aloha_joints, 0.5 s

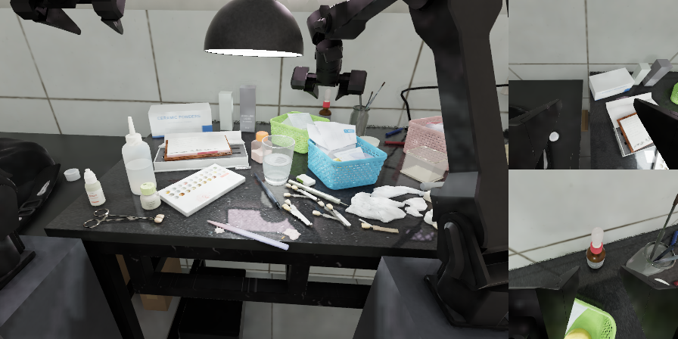R joints 15 122 102 -31 21 24, 552 -219 119, 65 -20 -73, -29 -96 0, 49. L joints 0 69 74 -44 1 -1, 351 295 283, 78 -2 -62, -1 -100 2, 86. Camera -213 -55 291, 87 5 -48, 6 -100 1
[-0.008, 1.204, 1.292, -0.760, 0.013, -0.014, 1.00, 0.258, 2.137, 1.780, -0.541, 0.368, 0.427, 0.57]

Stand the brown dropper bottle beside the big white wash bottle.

[-0.008, 1.204, 1.292, -0.760, 0.014, -0.014, 1.00, 0.242, 2.228, 1.827, -0.480, 0.371, 0.422, 0.58]
